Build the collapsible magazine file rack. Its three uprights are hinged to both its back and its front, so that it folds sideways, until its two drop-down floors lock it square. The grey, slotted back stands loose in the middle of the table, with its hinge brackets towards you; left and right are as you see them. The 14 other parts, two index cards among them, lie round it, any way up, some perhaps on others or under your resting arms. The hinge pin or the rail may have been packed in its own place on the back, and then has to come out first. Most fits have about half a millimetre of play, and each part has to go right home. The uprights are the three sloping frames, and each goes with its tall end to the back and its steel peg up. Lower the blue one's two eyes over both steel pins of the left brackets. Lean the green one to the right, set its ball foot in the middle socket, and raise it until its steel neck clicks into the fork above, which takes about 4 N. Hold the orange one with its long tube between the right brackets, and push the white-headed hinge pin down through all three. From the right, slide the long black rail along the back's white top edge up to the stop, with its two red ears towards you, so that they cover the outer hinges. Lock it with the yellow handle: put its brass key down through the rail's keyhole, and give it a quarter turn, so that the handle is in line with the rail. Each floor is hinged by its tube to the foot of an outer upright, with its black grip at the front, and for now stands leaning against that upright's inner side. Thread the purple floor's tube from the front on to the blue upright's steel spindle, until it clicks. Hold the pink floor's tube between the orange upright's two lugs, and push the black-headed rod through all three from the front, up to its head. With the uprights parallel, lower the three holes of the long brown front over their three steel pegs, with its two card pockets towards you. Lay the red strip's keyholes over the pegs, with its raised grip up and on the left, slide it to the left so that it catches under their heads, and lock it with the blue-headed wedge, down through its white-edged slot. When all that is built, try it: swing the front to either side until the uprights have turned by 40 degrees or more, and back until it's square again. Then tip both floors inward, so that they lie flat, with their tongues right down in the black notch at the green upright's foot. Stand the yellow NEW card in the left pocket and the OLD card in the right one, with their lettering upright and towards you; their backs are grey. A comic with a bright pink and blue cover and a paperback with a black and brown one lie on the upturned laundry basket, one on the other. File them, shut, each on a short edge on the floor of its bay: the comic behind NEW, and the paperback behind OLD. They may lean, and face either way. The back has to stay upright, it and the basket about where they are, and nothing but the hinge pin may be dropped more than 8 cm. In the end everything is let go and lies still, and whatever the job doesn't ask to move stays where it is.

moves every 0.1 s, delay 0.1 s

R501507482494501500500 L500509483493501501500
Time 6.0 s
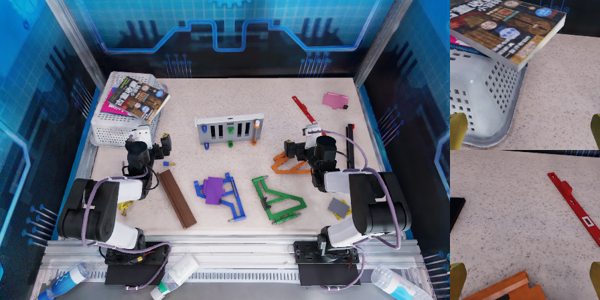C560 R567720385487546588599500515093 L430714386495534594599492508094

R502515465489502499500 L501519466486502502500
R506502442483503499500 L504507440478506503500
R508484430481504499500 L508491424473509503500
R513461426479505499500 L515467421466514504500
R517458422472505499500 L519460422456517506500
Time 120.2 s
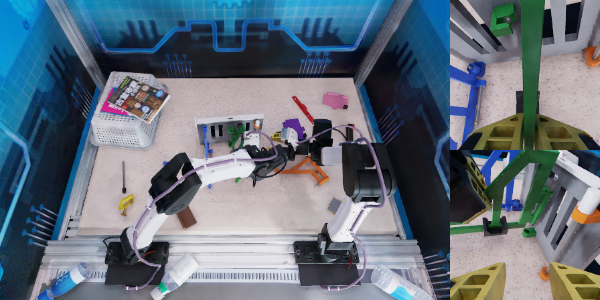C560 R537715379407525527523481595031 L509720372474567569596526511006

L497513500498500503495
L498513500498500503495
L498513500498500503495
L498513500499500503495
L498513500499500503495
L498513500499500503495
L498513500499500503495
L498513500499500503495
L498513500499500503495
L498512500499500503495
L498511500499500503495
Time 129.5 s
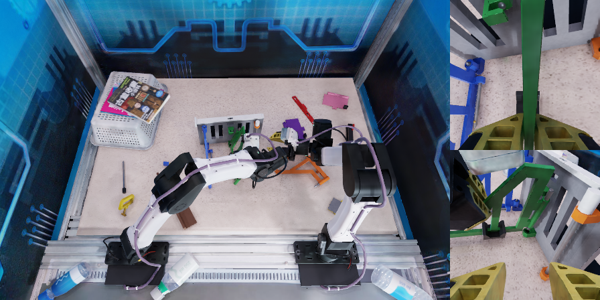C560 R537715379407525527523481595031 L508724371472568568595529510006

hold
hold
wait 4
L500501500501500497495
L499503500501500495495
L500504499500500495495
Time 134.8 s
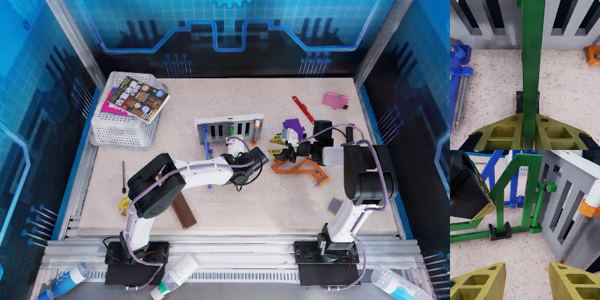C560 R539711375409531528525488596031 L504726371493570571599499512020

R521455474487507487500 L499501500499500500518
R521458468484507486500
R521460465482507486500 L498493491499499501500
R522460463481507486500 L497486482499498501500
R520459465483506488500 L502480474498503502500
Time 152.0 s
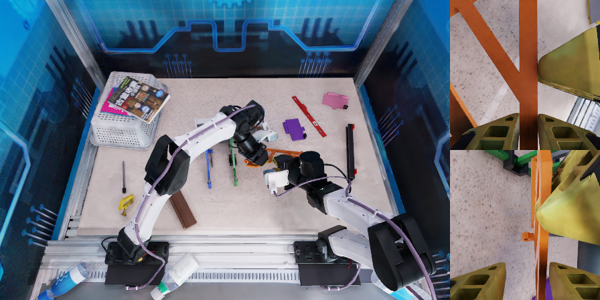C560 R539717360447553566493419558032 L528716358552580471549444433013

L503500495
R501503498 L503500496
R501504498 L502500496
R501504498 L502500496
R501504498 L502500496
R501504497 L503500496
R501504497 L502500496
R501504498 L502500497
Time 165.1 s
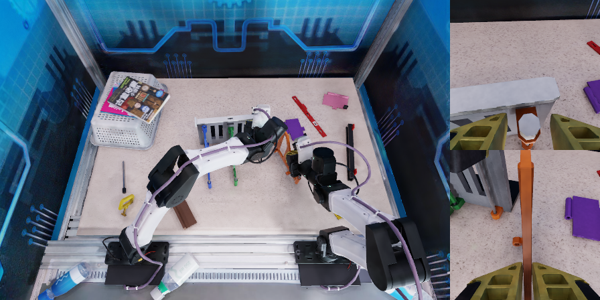C560 R554714368466549580593501538006 L526707395505551586600498495029

L499501499500500501495
L498501499500500501495
L498501499500500501495
L498501499500500501495
L498501499500499501495
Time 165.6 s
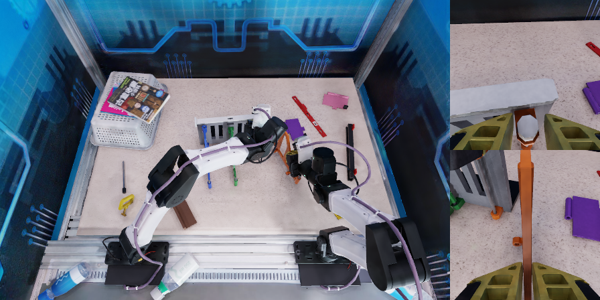C560 R554714368466549580593501538006 L526707395505551586600498495021

L498501499500499501495
L498501499500499500495
L498501499500499501495
L498501499500499500495
L499501499500500500495
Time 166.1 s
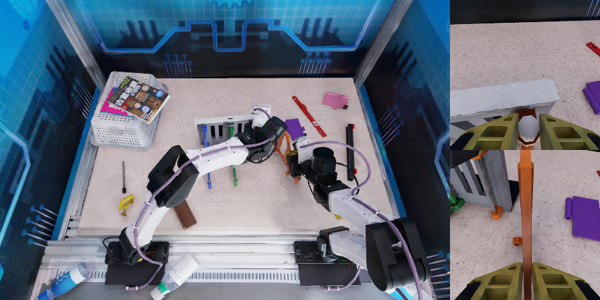C560 R554714368466549580593501538006 L526707396505551586600498495015

L499501499500500501495
L499501499500500500508
L499501499
L499501499
L499501499
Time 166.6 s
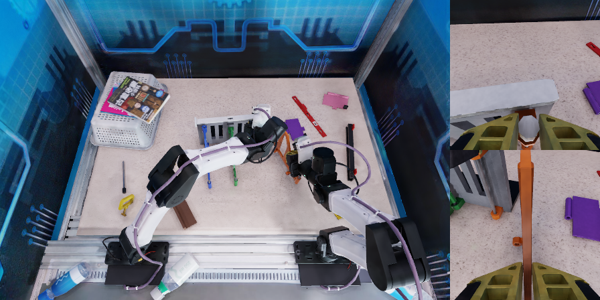C560 R554714368466549580593501538006 L526707396505551586600498495015

L499502499
L499501499
L498496498499499501500
L497491498
L497486498
L497483498
L498479498499501501500
L499477497
L500471497499505501500
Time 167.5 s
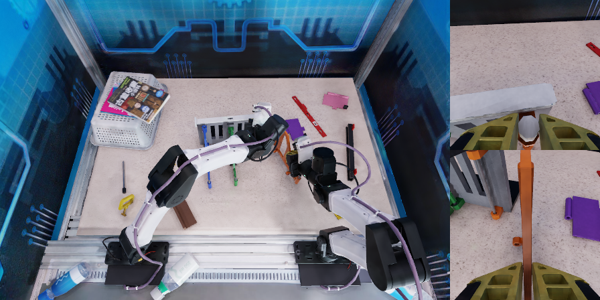C560 R554714368466549580593501538006 L526704396505552585600500494015

L500465497499507500500
L500458497500509500500
L500448496500510498500
L499439496501511496500
L499430495503511495500
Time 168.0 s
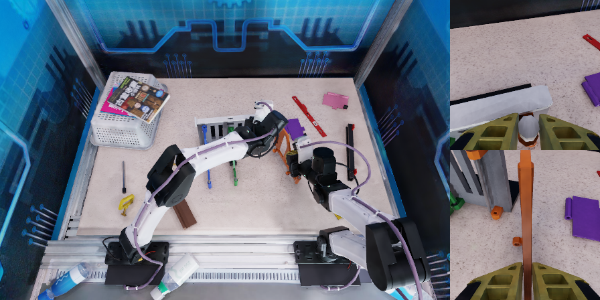C560 R554714368466549580593501538006 L526704396509557582599505486015

L499421495505512494500
L499411495507512493500
L498403496509512491500
L498395498511511489500
L498387499513509486500
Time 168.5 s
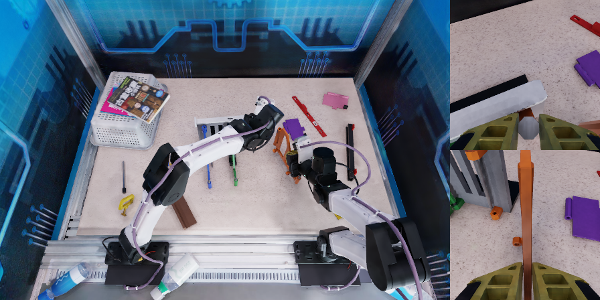C560 R554714368466549580593501538006 L526702394518566573595508470014

L497379501515508484500
L497373502517506482500
L497367505520505480500
L498367507523502479500
L499367509525500477500
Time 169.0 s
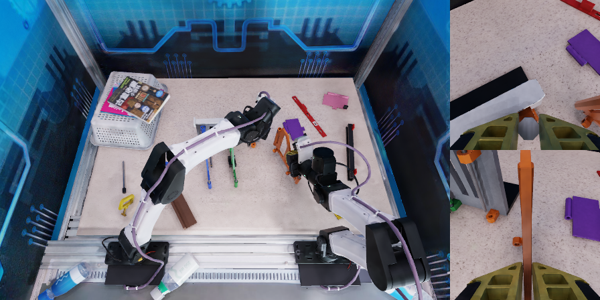C560 R554714368466549580593501538006 L525702392522574563591509459014

L499368511526498477500
L499368511527497476500
L499368511527497476500
L499370511526497476500
L499373511526496476500
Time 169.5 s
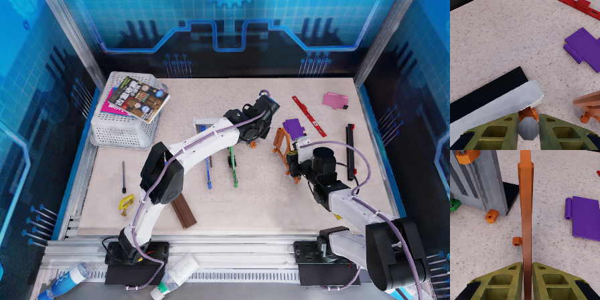C560 R554714368466549580593501538006 L525698392524573564590508457014

L498380511525496477500
L498384511524496478500
L497389510524496479500
L497395510522495480500
L496398510522495481500
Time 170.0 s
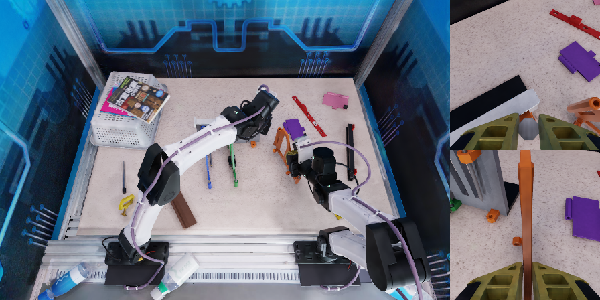C560 R554714368466549580593501538006 L526693392526570566590506457014

L496401509522495481500
L496405509521495482500
L496406509521495482500
L496408509520496482500
L496411508520496483500
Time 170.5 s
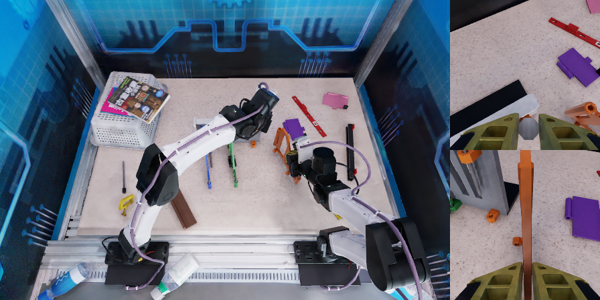C560 R554714368466549580593501538006 L526690393528568568590505458014

L496413508519496483500
L496414508519496484500
L495415508518495484500
L495416508518495484500
L495416508518495484500
L495416507518496484500
L495425506517496485490
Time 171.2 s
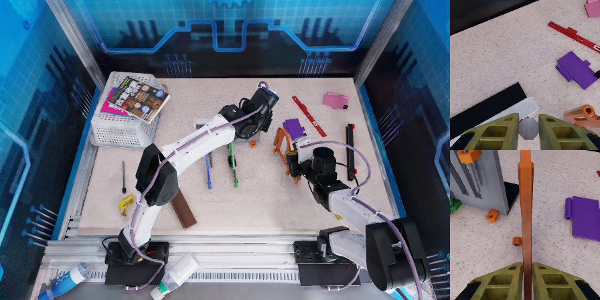C560 R554714368466549580593501538006 L526689393528568568590505458014

L495434505515497486490
L494445504513497488493
L494456503511498489494
L494467502509499491494
L495478501506499492490
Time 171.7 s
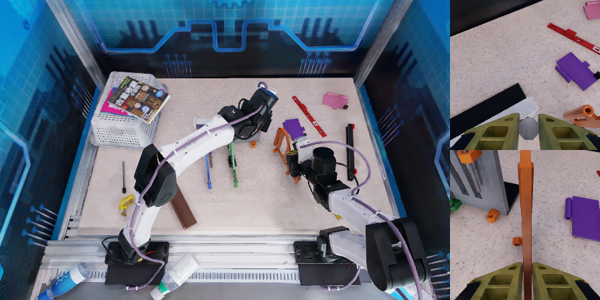C560 R554714368466549580593501538006 L526689393529566569590504458013

L495485501504500494490
L495491500502500495490
L495488500503500495490
L495484500503500495490
L495481500503500495490
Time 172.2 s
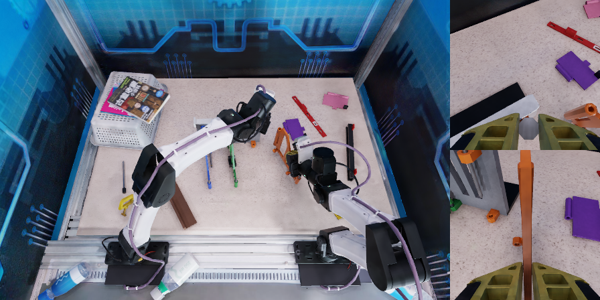C560 R554714368466549580593501538006 L526692393530566569590503457013

L495478500503500495490
L496478499503500496490
L496478499503500496490
L495478499503500496490
L496478500504500496490
L496478499504500496490
L495478500503499496490
L495478500503499495490
L495478499503499496490
L495478499503499496490
L495478500503499495490
L495478499503499496490
L495478499503499496490
L495478500503499496490
L495478500503499496490
L495478500503499495490
L495478499503499496490
L495478499503499496490
L495478499503499496490
L495478500503499496490
L495478500503499496490
L495478500503499496490
L495476500505500493490
L494473500506500490490
L493473499506500491490
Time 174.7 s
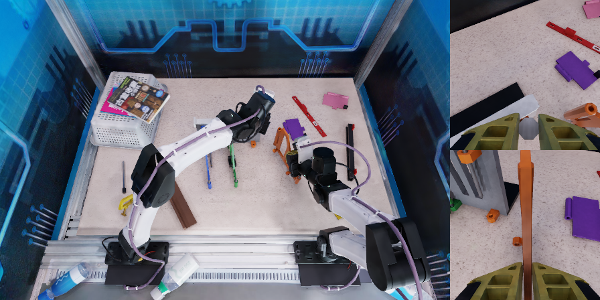C560 R554714368466549580593501538006 L525691392532564569590501457014

L493477499505499493490
L493480499503499496490
L494482499502499498490
L494484500
L494481500
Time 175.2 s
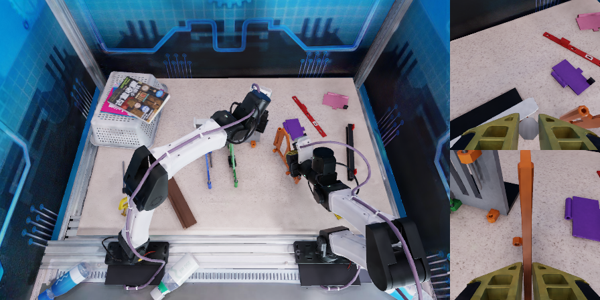C560 R554714368466549580593501538006 L525687392535562571590499456014

L494479500
L494478500
L494476500
L495475500502499498490
L495476500502498498490
L495476500502498498490
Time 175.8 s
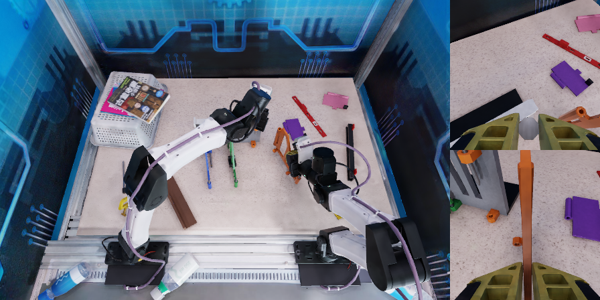C560 R554714368466549580593501538006 L524684392535562570590499456014

L495476500502498498490
L495478500502498498490
L495481500502498498490
L495483501502498498490
L495484501502498498490
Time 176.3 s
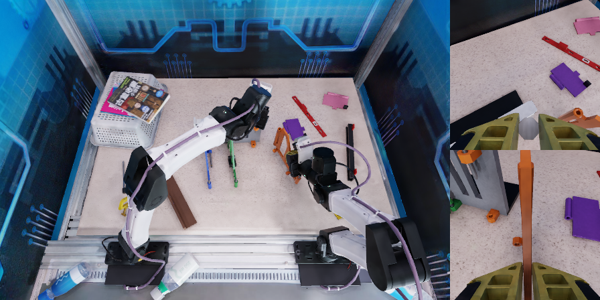C560 R554714368466549580593501538006 L524682392535561570590498456014

L495484500502498498490
L495484501502498498490
L495484501502498498490
L495484501502498498490
L495484500502499498490
L495484500502498498490
L495485500502499498490
L495485500502499498490
L495485500502499498490
L495485501502498498490
L496485500502498498490
L496487501
L496489501
L496489501
L496489501
L496489501
L496490501
L496490501
L497490501
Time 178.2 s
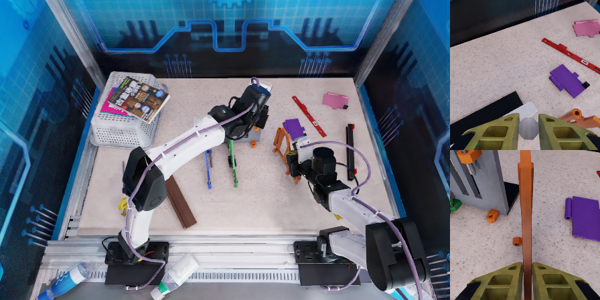C560 R554714368466549580593501538006 L524680392536561571590498456014

L497492501
L497493501
L497494501
L497494501
L498496501499500503490
L499498500497500505490
L500497501497500505490
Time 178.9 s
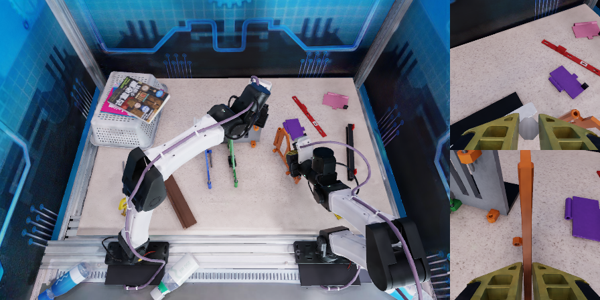C560 R554714368466549580593501538006 L524675391537560571590497456014

L501506502496500506490
L502518502495500507490
L502526502494500508490
L502530502494500509490
L503530502494500508490
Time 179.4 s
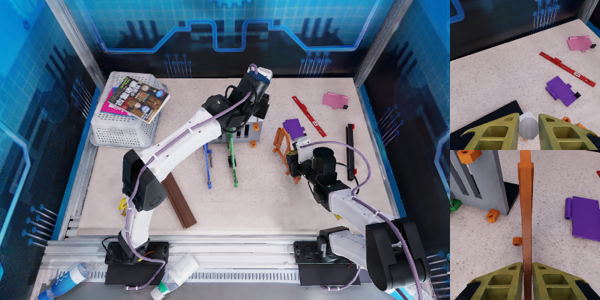C560 R554714368466549580593501538006 L523668391537558572590496456014

L503526502495500508490
L504523502495500507490
L504524503495500507490
L504526503495500507490
L504527503495500508490
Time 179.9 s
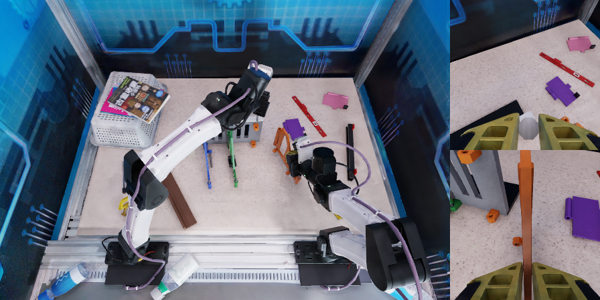C560 R554714368466549580593501538006 L523664391537558572590496456014

L504528503495500508490
L505526504495500507490
L505525503496500507490
L505525504496500507490
L505525504496500507490
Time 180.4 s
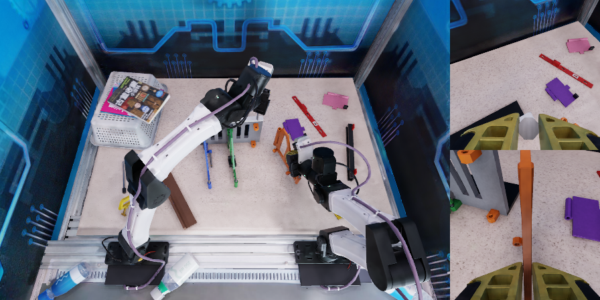C560 R554714368466549580593501538006 L523662391537558572590496456014

L506524504496500507490
L506526504496500507490
L506529504495500507490
L506533504495500507490
L506533504495500507490
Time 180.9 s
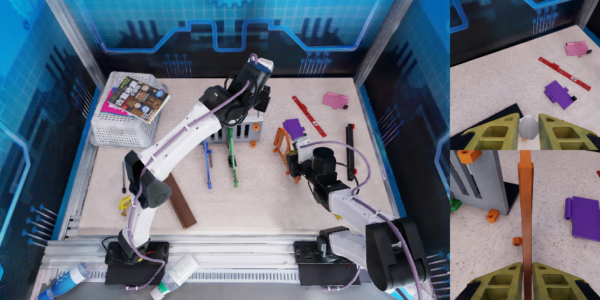C560 R554714368466549580593501538006 L523659391538557573590496456014

L506534504495500507490
L506534504495500507490
L506534504495500507490
L506534504495500507490
L506534504495500507490
L505531504496500507490
L503521501497500505490
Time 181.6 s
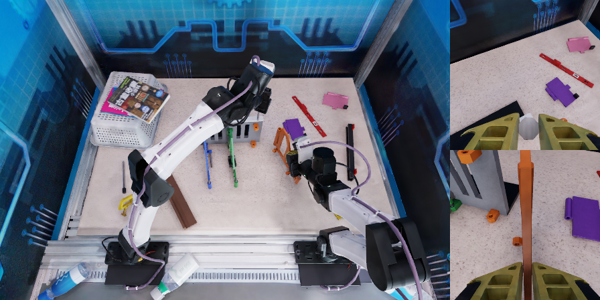C560 R554714368466549580593501538006 L525667393535562570590498457014

L500508499499500503490
hold
hold
hold
hold
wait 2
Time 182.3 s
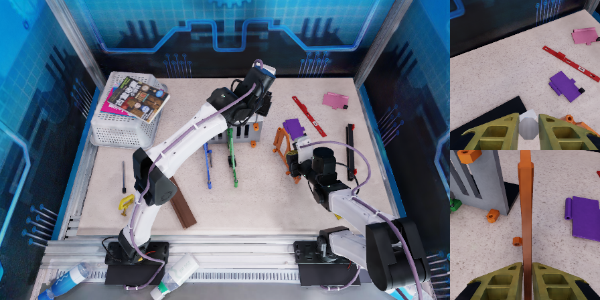C560 R554714368466549580593501538006 L524668393534563570590500457014

L501500498
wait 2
R490503499500496500495
R480506498500493500495
R466510496499488500495
R455514494499484499495
R460512495500485499495
R468506498502488500495
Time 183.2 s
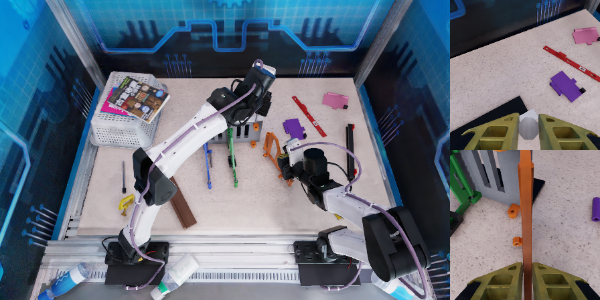C560 R543719365456552573586502550006 L524668393533563570590500457014

R482499502503493501495
R488498502502495501495
R492499502501497501495
R493499501501497501495
R493499501501497501495
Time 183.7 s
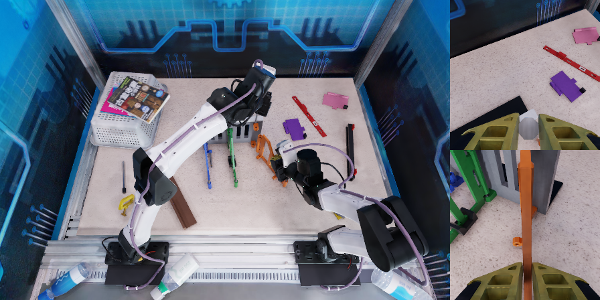C560 R540719366454550573585501553006 L524668393533563570590500457014

R493500501501497500495
R494500501500497500495
R494500501500497500495
R494500501
R494501500
R495502500
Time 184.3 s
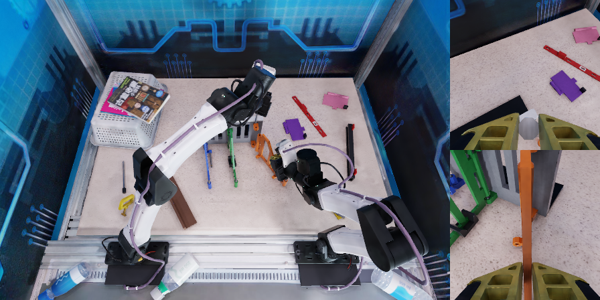C560 R540718366453550573585501553006 L524668393533563570590500457014

R495502500
R495502500
R495502500
R495502500
R495501500
R495499500
R496499499
R497499500
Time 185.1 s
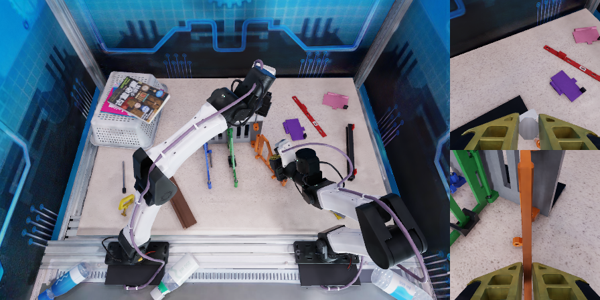C560 R539719366453550572584501555006 L524668393533563570590500457014

R498500500
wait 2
R498499503
R496499505500498501495
R496499507
R497499508501498501495
R499499506
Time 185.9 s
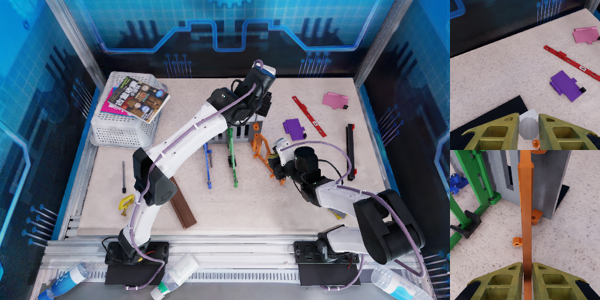C560 R537719368450550571582501557006 L524668393533563570590500457014

R499499503
hold
hold
hold
hold
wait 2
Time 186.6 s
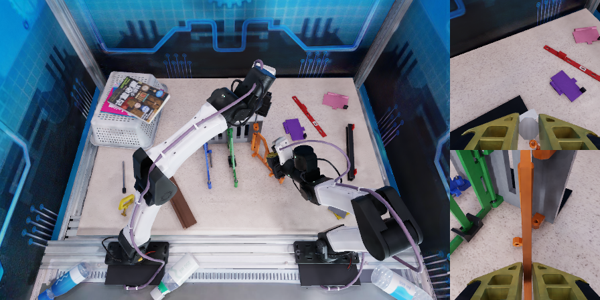C560 R536719368450550571582501557006 L524668393533563570590500457014

hold
hold
R502501501
R502501501
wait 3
R502500500
R503501501
R503501500
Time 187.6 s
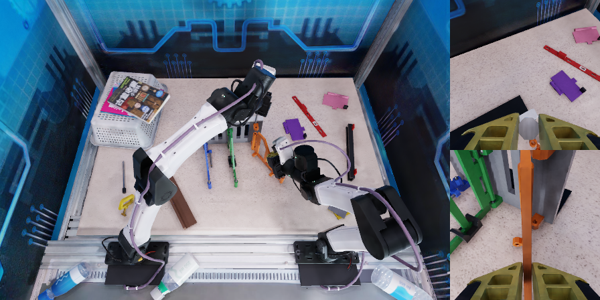C560 R537719369450549571582501557006 L524668393533563570590500457014

hold
hold
hold
hold
R500501499499501500495
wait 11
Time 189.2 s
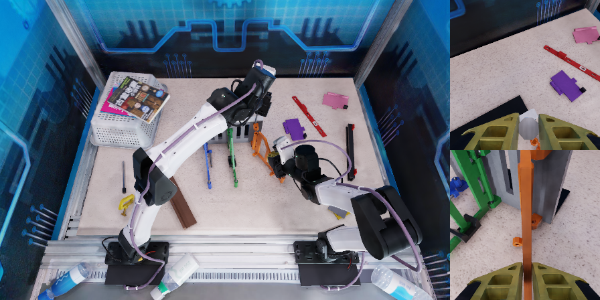C560 R537719369450549571582502557006 L524668393533563570590500457014

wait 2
R501501503
R501501506
R500501506
R499501508
R499502509
R500501509
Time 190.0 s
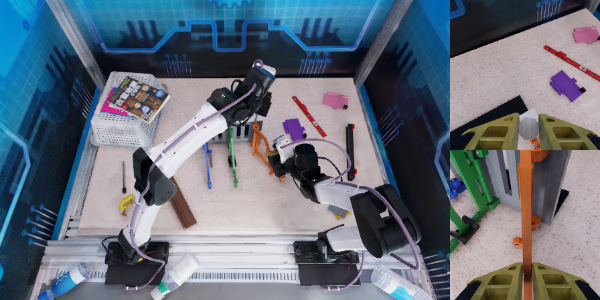C560 R537719371450550571582502557006 L524668393533563570590500457014

R500501509
R501501510
R501501508
R501501506
R500502504
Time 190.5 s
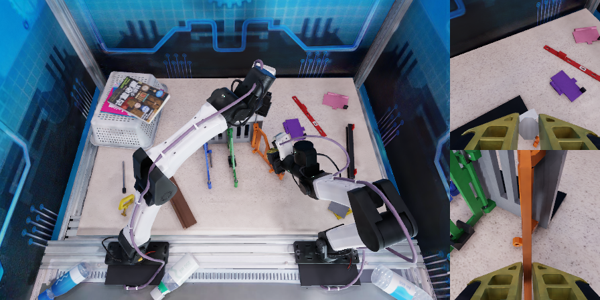C560 R537719373451550571583502556006 L524668393533563570590500457014

R500501503
R500501503
R500501503
R500502503
R500501503
R500501503
R500501503
R500501503
R500501503
R500502502
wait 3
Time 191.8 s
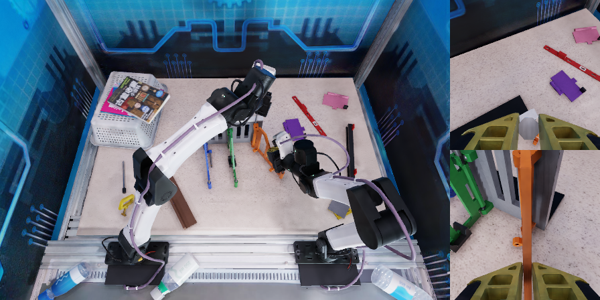C560 R538719374451550572583502555006 L524668393533563570590500457014

hold
R499501499
R499501499
R499501499
R499501499
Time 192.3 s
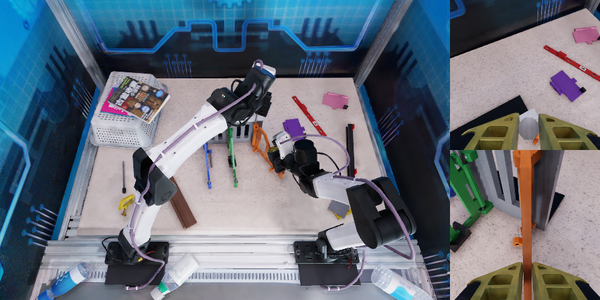C560 R538719374451549572583501556006 L524668393533563570590500457014

R499501499
R499501499
R499501499
R499501499
L501504500
L501508499500501500490
L502510499
L504506501502502498490
L506497502503502496490
L506491503504502496490
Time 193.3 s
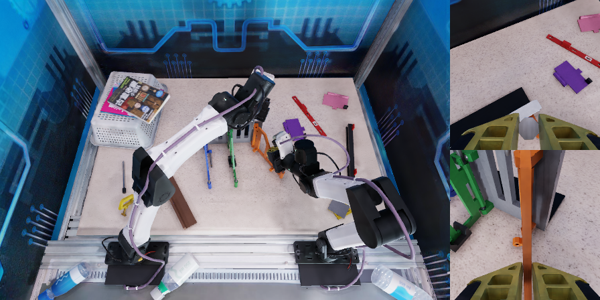C560 R537719374451549571583501556006 L523675392531566568590502457014

L506488503504502496490
L505489502503502496490
L505490502503502497490
L505492501502502497490
L505493501502502497490
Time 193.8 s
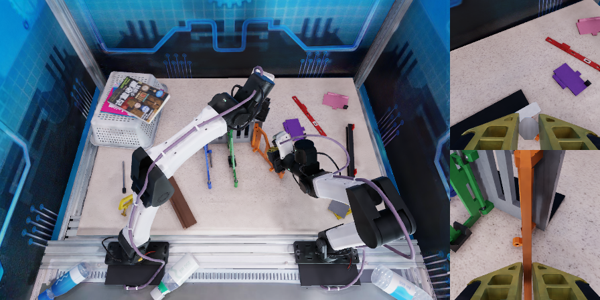C560 R537719374450549571583501556006 L523674392532565569590502457014

L505492501502502497490
L505492501502502497490
L505492501502502497490
L505492501502502497490
L505492501502502497490
L505493501502502497490
L504494501502501497490
L504495501
L503498500
hold
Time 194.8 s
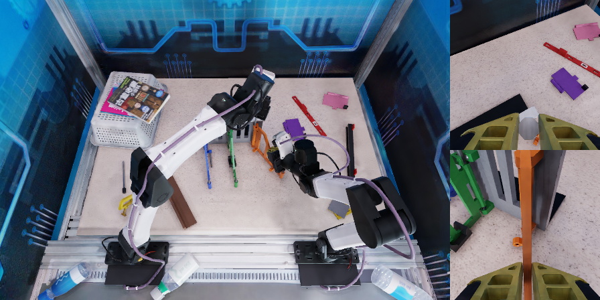C560 R537719374450549571583502556006 L524672393534562570590501456014

hold
hold
hold
L501502499
L501501498
L501500498
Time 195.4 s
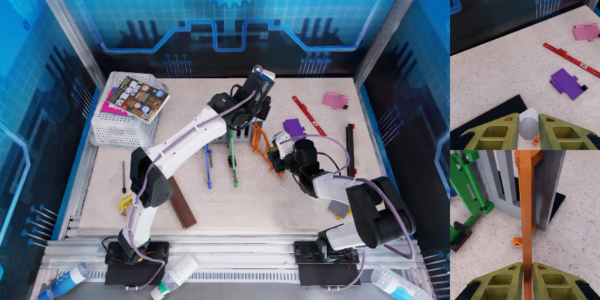C560 R537719374450549571583502556006 L524672393534563570590501456014

hold
L501499499
hold
hold
L501499499
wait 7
L501503499
L501506499
L500507500
L500508501
L500510501
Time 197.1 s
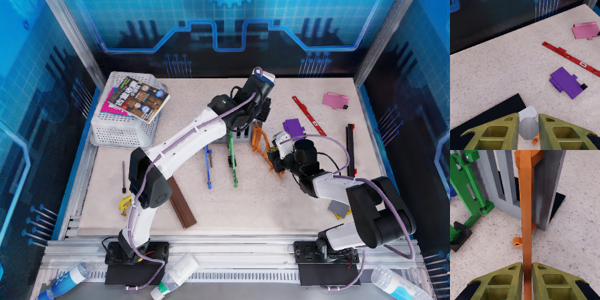C560 R537719374450549571583502556006 L524673392535562570590500456014

L500511501
L500513502
L499513502
L499512502
L498511502
